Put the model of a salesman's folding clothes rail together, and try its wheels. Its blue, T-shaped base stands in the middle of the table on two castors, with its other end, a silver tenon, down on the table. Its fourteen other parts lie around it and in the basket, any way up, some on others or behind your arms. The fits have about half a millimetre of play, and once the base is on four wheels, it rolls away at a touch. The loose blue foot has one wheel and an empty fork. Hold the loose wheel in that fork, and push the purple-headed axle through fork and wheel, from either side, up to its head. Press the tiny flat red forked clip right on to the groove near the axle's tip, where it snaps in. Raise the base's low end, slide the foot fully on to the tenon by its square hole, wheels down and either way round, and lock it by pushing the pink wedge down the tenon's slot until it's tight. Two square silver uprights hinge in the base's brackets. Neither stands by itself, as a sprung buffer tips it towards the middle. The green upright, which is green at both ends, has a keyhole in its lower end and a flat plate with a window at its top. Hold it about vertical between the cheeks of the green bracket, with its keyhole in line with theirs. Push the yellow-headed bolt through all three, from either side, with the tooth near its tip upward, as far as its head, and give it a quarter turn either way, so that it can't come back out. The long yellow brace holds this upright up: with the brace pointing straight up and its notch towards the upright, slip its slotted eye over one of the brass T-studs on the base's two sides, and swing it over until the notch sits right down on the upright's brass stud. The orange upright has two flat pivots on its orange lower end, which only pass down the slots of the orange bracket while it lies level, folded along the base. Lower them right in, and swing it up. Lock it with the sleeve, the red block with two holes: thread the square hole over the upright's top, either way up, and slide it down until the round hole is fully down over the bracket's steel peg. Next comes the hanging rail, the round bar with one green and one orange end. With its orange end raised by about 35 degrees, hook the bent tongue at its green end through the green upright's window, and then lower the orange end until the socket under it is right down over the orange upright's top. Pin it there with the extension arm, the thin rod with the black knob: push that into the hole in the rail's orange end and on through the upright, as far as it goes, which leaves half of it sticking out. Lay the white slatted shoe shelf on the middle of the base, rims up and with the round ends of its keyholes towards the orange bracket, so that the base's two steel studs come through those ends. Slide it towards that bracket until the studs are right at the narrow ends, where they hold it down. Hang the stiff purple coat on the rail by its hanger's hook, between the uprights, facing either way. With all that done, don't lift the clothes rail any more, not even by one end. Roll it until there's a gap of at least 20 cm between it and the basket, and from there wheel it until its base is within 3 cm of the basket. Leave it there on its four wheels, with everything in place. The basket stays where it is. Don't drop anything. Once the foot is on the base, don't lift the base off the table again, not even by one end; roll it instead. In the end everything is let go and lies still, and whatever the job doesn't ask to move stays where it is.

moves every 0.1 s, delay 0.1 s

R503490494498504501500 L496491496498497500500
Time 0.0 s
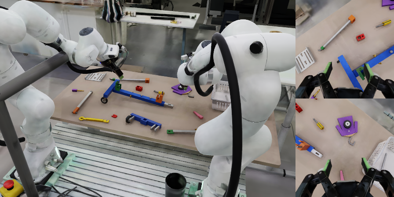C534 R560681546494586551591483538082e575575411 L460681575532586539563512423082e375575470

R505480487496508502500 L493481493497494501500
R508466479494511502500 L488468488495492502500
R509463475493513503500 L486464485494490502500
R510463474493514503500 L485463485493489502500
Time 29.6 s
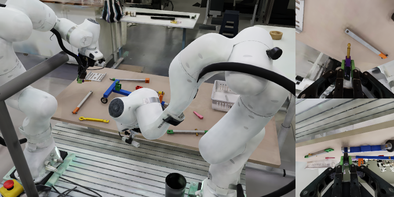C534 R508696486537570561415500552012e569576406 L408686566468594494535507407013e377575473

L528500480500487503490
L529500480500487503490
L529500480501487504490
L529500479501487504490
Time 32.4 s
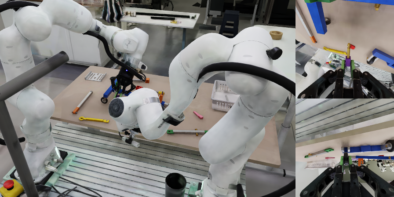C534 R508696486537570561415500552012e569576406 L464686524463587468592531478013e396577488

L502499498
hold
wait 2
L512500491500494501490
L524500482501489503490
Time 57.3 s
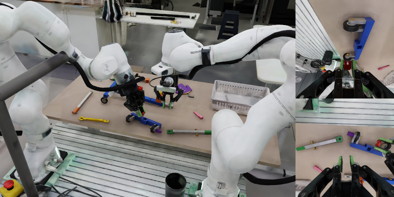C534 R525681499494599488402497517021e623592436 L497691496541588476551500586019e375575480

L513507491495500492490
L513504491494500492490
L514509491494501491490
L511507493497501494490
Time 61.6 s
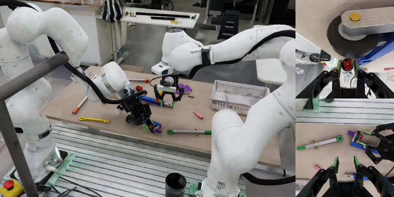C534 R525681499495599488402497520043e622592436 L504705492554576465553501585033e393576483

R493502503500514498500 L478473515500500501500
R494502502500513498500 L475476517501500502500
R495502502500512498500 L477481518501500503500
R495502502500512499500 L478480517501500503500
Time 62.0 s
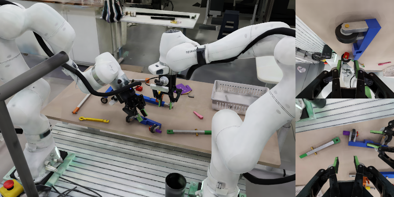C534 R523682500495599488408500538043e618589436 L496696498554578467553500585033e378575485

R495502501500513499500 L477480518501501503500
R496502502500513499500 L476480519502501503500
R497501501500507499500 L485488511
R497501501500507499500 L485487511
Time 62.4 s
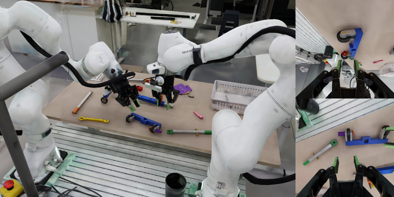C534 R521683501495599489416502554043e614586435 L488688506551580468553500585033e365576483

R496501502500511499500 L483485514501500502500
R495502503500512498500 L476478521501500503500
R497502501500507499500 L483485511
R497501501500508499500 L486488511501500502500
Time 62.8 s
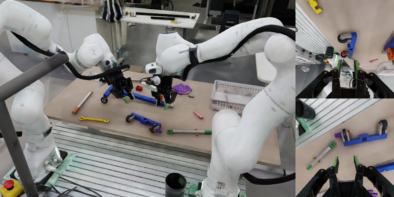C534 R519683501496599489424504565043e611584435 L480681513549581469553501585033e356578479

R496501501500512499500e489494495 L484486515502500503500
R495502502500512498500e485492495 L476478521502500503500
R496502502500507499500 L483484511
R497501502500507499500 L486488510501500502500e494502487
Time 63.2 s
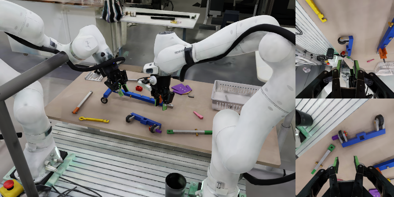C534 R517684502497599489434506575043e606582434 L473674519546583470553500585033e351579474

R497501501499511499500 L484487515501500503500e497502488
R495502502500513498500 L476479522502500503500
R496501502500508499500 L484485512
R497501501500507499500 L486488510501500502500
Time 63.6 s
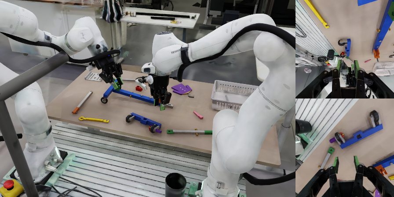C534 R515685502497599489446508584043e603581434 L466668526544585472553500585033e349580470

R497501501499511499500 L483486515
R495502502499512498500 L476478522501499503500
R496502502500507499500 L483485512
R496502502500510499500 L487489510501500502500
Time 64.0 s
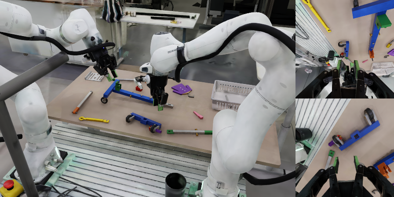C534 R514685503497599488459510590043e599580434 L459662532542587474553500585033e347581467

R495502502499514499500 L487488512501501502500
R495502502499511498500 L485486514
R494502503499513498500 L492493505
R493502502499517498500
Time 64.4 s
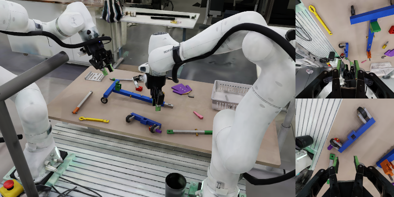C534 R512686504497599487475512596043e594578434 L454657537540588474553501585033e346582466

R492503503498519498500 L501502499
R491503503498519497500
R491503504498519497500
R492503503498519497500
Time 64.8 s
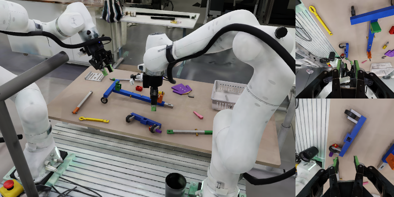C534 R508687505497599485504515599043e588577434 L454657536540588474553501585033e346582466

R493503503498517498500
R494502503498515498500
R495502502499511499500
R496502502498511498500
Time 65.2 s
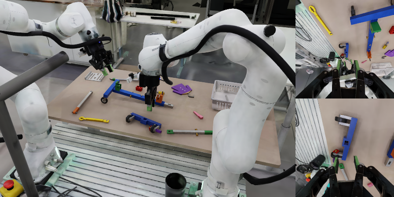C534 R505688506497598483527518595043e581576434 L454657536540588474553501585033e346582466

R495502502498514498500e485499498
R495501503498512498500
R497501501499506499500
hold
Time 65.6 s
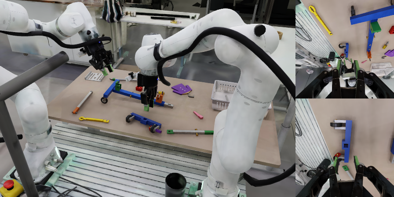C534 R503689506496598481543519588043e576576434 L454657536540588474553501585033e346582466

R502499500
hold
hold
hold
hold
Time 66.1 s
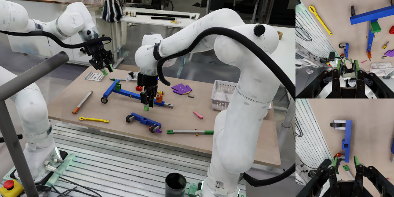C534 R503689506496598480544519588043e576576434 L454657536540588474553501585033e346582466

R497502501499508499500
R493503503497516497500
R490504504496518497500
R489503504495518497500
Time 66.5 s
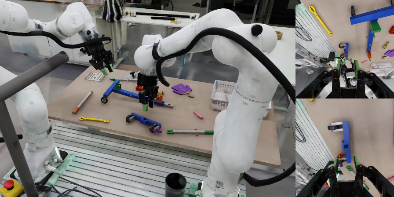C534 R502690507495598479557520579043e574576434 L454657536540588474553501585033e346582466

R490502503495518497500
R492502504495518497500
R491503504495518497500
R490503503495518497500
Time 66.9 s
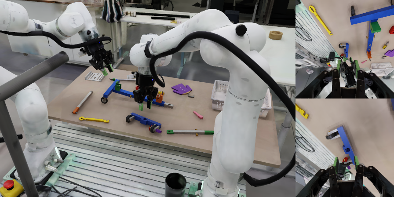C534 R498691508493596473578522559043e566577436 L454657536540588474553501585033e346582466

R490503503494518497500
R490503503494517497500
R491503504494517497500
R490502504494517497500
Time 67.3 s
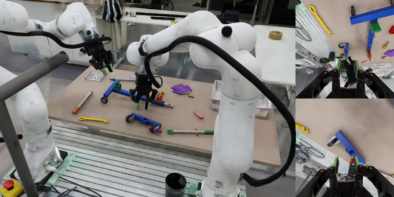C534 R495692509490594468592522534043e558579437 L454657536540588474553501585033e346582466

R490502503493517497500
R490503504493517496500
R490504504492517496500
R490503504492517497500
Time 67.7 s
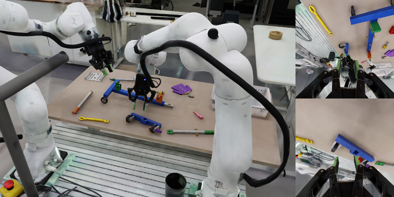C534 R491693510485591462598518507043e552581439 L454657536540588474553501585033e346582466

R490503504492517497500e489507509
R490502503492517497500e491506509
R490502503492517497500
R490503503492516497500
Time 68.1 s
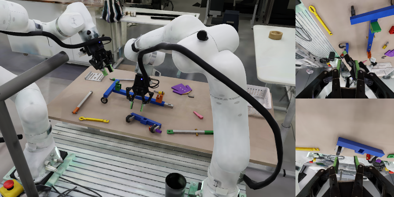C534 R487694511479587456597512479043e547583442 L454657536540588474553501585033e346582466

R493503502495509498500
R494502502496508498500
R493501503495512498500
R493501503495511499500
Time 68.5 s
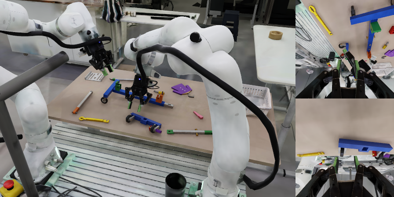C534 R485695512475585453592506461043e544585444 L454657536540588474553501585033e346582466

R494503503494510498500
R492502502494512497500
R494502502496507499500
R498501501
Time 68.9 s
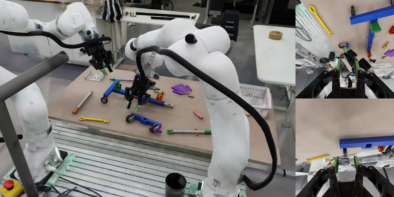C534 R482696512470582451585500447043e542587445 L454657536540588474553501585033e346582466

hold
hold
hold
hold
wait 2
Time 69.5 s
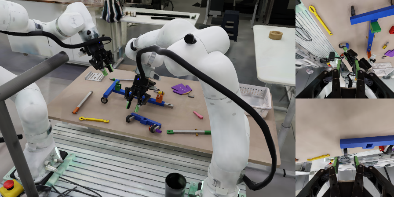C534 R482696513469581451584500446043e541587446 L454657536540588474553501585033e346582466

R497508497
R496515495
R496515496
R497511497
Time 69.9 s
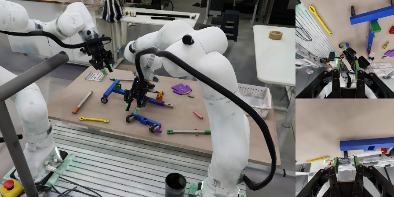C534 R481700511469581450585499447043e540588446 L454657536540588474553501585033e346582466

R497507496
R498510495
R498510496
R498506499
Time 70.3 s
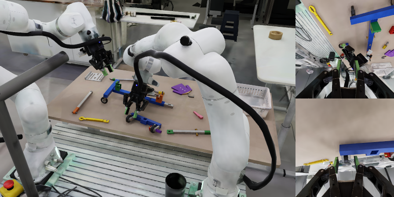C534 R480703510469581450585499447043e538589446 L454657536540588474553501585033e346582466

R498504498
R498506497
R497507496
R498506497
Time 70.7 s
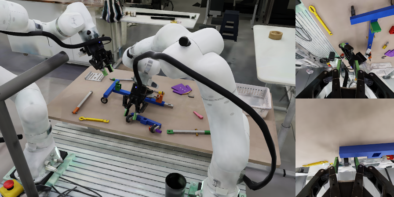C534 R479705509469581450585500447043e538589446 L454657536540588474553501585033e346582466

R499503499
hold
hold
hold
R500500500501500500460
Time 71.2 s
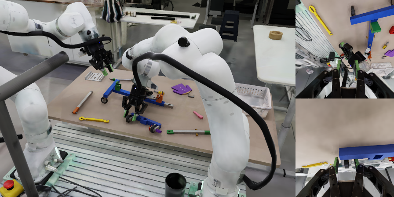C534 R479706508469581450585500447043e537589446 L454657536540588474553501585033e346582466

R500500500501500500460
R500500499500500500460
R500499499500500500468
R500499500500500500470
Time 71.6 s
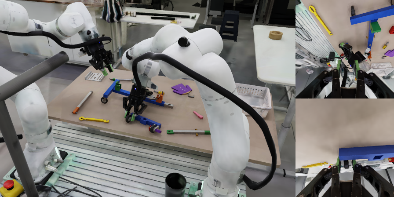C534 R479707508469581451585500447030e537589445 L454657536540588474553501585033e347582466

R500499500500500500470
R500499500500500500470
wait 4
R502488501 L510508503501498501507
R503476503 L520516507501496502507
R506464503502498504490 L525521508501496502505
R508464503503496507490 L523517507500497501500
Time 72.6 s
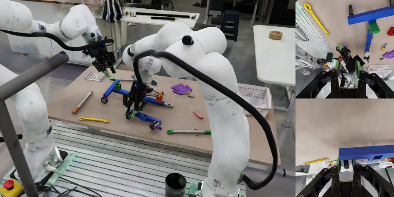C534 R480700509468581451585501447030e541587444 L459662538539589477550501586040e349580469

R510468501503496508490 L518512506500497500500
R510469501503496508490 L517512505500497501500
R510468501504495508490 L518514506500497501500
R510466501504495509490 L519514506500497501500
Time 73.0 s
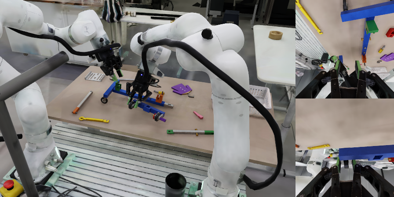C534 R483686510462580453587514453030e552582442 L466668540539590479546501589040e357577473

R507479500502497506490 L512508504
R507480500502497506490 L512509503500498500500
R507476502504496507490 L514510505500497500500
R510463503504496509490 L519516506501497501500
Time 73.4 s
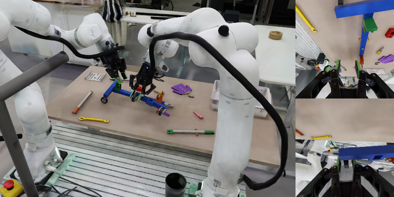C534 R486675510456577454587525459030e561579439 L471672542539590480543501590040e363576476

R509475501502497506490 L514511504
R507480500502497506490 L513508504500498501500
R505477502504496507490 L513509505500497501500
R509463503504496510490 L518515506
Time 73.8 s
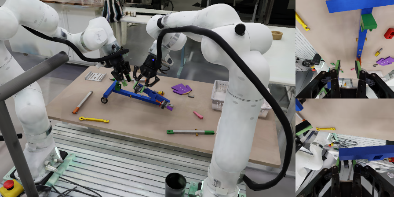C534 R490664511450574455586536464030e570577437 L477676544538591483540501592040e369575480

R509474501503497506490 L514511504500498500500
R507480501504496506490 L513510505500498500500
R505476502506495509490 L516512506500497501500
R508469503505496510490 L520516506500497501500
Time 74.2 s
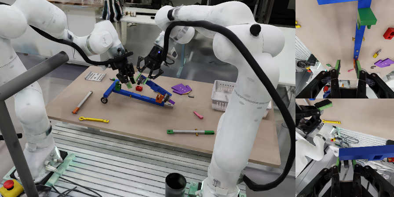C534 R493653512445571456583548472030e578576435 L482681546538591485537500593040e376575483

R511477502506495512490e516499490 L524519507500496501500
R508489502510494513490e512500490 L524519508500496501500
R505496502512495513490 L526522509500496502500
R507497501513496513490 L528522509500496501500
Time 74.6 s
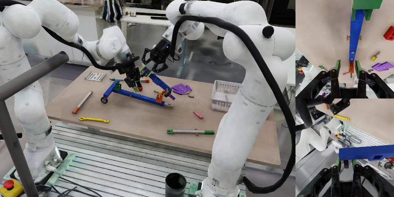C534 R497644513436565459575565485030e585576431 L492689548537592487532501595040e387576487

R508499502514496513490 L516512505
R510501503515496512490 L504503502
R511499503516496511490 L498497500
R512498503516497510490
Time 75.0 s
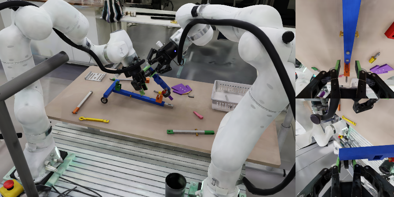C534 R501644513427560468562578506030e595578427 L497693550537592489529500596040e395577489

R513500503517497509490
R513501503517497509490
R513500503517497509490
R514499504517497509490
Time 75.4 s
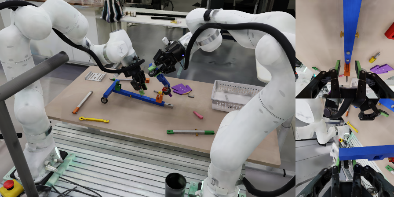C534 R507644515420556478549582528030e606581421 L497693550537592488529501596040e395577489

R514499503517497508490
R513499503517498508490
R511499503518498507490
R510499503519498506490
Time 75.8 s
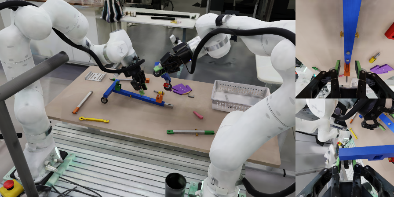C534 R512644516414550488538577551030e615585416 L497693550537592488529501596040e395577489

R509501503519499504490
R508502503519499503490
R510511502519499502490
R511518503519499501490
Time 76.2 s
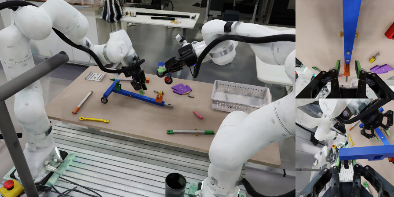C534 R516645517412547498531562571030e622590411 L497693550537592488529501596040e395577489

R512528503515500500490
R510530503512500499490
R510531504512500498490
R510530505512500499490
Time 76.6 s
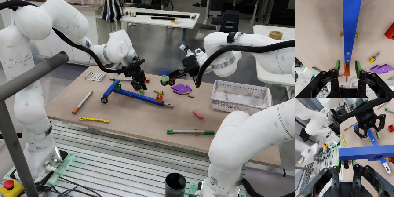C534 R521657517412547507531546583030e626593409 L497693550537592488529501596040e395577489

R510530504512500499490
R511531504511499499490e507505507
R510531504511500499490e507505508
R511531505511500499490
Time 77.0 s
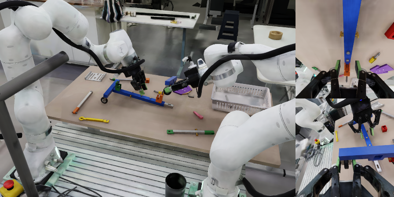C534 R525670518413547513531531590030e630596412 L497693550537592488529501596040e395577489

R510532505512500498490
R509530504512500499490
R510530505512500499490
R511530504511500499490
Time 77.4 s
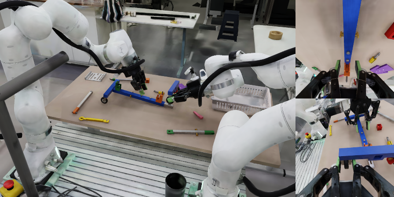C534 R529684519413546520530516594030e634600416 L497693550537592488529501596040e395577489

R507517504507500499490
R506514504506500499490
R507515504507500499490
R507519503506500500490
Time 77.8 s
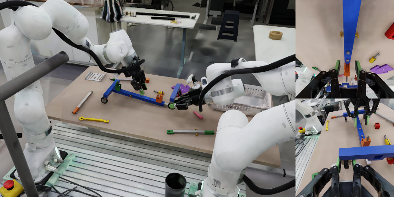C534 R531693519414545524530505595030e640606420 L497693550537592488529501596040e395577489

R504512503505500500490e508511506
R504508504503501499490
R503508504
R503509503
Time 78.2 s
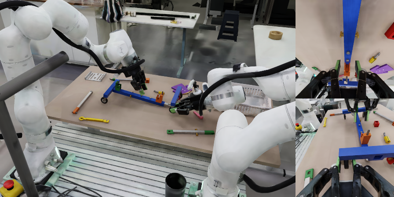C534 R533698519414543526530501595030e643611423 L497693550537592488529501596040e395577489

R502506504
R503505504
R502506503502500499490
R502506503
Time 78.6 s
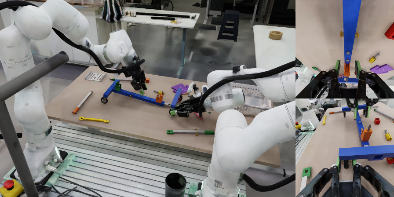C534 R533702519414543527530501595030e644612425 L497693550537592488529501596040e395577489

R502502504
R503500504
R503498504
R502499503
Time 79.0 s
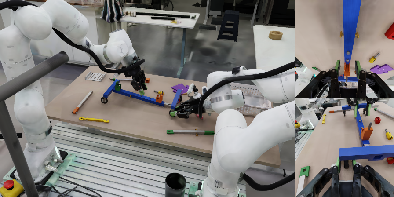C534 R533703520414543527530500595030e644613426 L497693550537592488529501596040e395577489

R502499503
R502499503
R502499502
hold
hold
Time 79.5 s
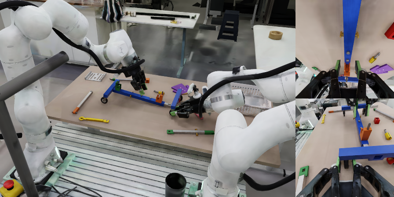C534 R533703520414543527530499595030e644613426 L497693550537592488529501596040e395577490

hold
L503510499
L505518498
L505516499
L505510500
L503507500
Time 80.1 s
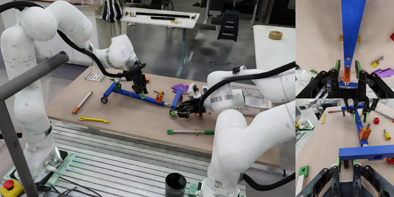C534 R533703520414543527530499595030e644613426 L498699550536592488529501596040e399578491

L503511499
L504510499
L503504499
L502503500
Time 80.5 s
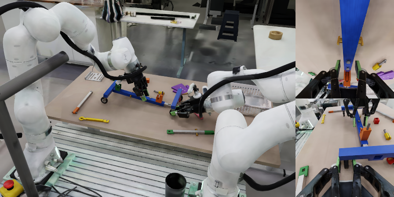C534 R533703520414543527530499595030e644613426 L500702549536592488529501596040e402579491

L502505500
L503507500
L503506500
L502503500
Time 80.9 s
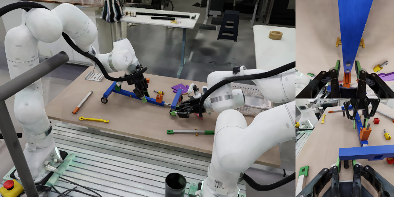C534 R533703520414543527530499595030e644613426 L500704549536592488529501596040e403580492

hold
hold
hold
L501499500501499500460
